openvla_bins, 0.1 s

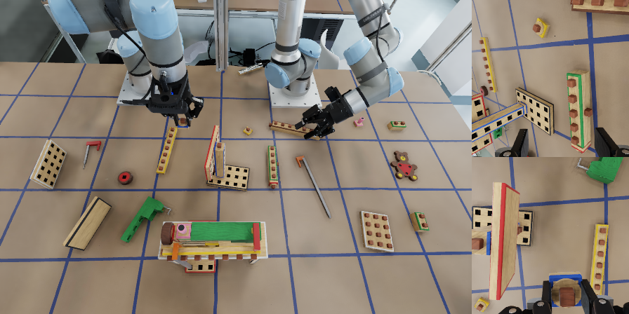R -156 -105 651, -4 50 87, -100 -3 -3, 31. L 242 -92 813, -75 45 48, 66 46 59, 66. Camera 809, 4 -50 -87

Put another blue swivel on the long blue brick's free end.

133 130 127 128 129 129 0 129 127 130 131 128 125 191
